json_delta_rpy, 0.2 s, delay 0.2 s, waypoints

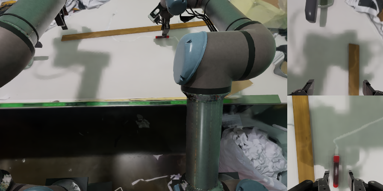R 794 -134 56, 0 0 -100, -100 -3 0, 37. L 750 346 167, 0 0 -100, 99 11 0, 88. Camera 76 10 778, 42 -3 -91, -3 -100 1

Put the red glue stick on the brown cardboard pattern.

{"right": {"position": {"x": 4.1, "y": 2.5, "z": -26.7}, "rotation": {"roll": 0.0, "pitch": 0.1, "yaw": -1.3}, "grip": 0.41}, "left": {"position": {"x": -0.5, "y": -0.4, "z": 0.3}}}
